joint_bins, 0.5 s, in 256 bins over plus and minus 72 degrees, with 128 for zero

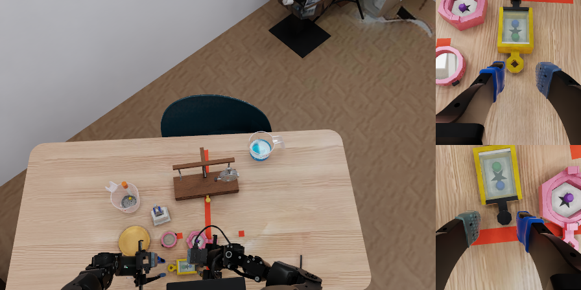R joints 22 29 -67 84 16 23 -28, 168 24 43, 6 48 -87, 99 -13 -1, 38. L joints -25 -49 72 54 7 -34 -50, 167 152 49, 4 -80 -60, -100 -5 -1, 33. Camera -29 -26 1299, 44 -2 -90, -6 -100 -1

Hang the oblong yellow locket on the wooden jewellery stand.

135 112 124 125 132 130 101 138 125 119 131 120 136 128 108 91
